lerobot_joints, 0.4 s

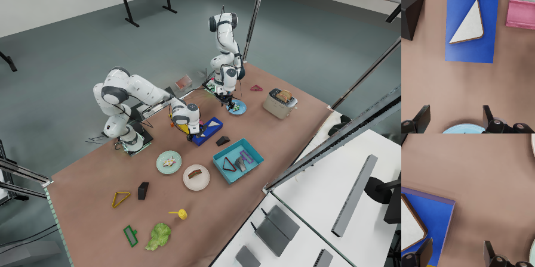R joints 39 7 9 -135 -6 142 39, 340 -154 120, 0 -4 -100, 24 -97 4, 64. L joints -6 -12 -36 -143 -8 133 50, 337 225 197, 2 2 -100, -100 -8 -2, 65. Camera 871 -572 1204, -40 38 -83, 68 73 0
{"right_j1.pos": 38.9, "right_j2.pos": 7.1, "right_j3.pos": 9.1, "right_j4.pos": -135.2, "right_j5.pos": -6.0, "right_j6.pos": 141.6, "right_j7.pos": 39.2, "right_grip.pos": 77, "left_j1.pos": -6.2, "left_j2.pos": -12.0, "left_j3.pos": -35.6, "left_j4.pos": -142.7, "left_j5.pos": -8.0, "left_j6.pos": 132.9, "left_j7.pos": 49.8, "left_grip.pos": 78}

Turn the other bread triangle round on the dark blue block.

{"right_j1.pos": 30.4, "right_j2.pos": -9.8, "right_j3.pos": 2.6, "right_j4.pos": -157.9, "right_j5.pos": 0.2, "right_j6.pos": 149.2, "right_j7.pos": -4.1, "right_grip.pos": 77, "left_j1.pos": -10.0, "left_j2.pos": 7.6, "left_j3.pos": -39.2, "left_j4.pos": -131.3, "left_j5.pos": 6.4, "left_j6.pos": 137.4, "left_j7.pos": 64.1, "left_grip.pos": 78}
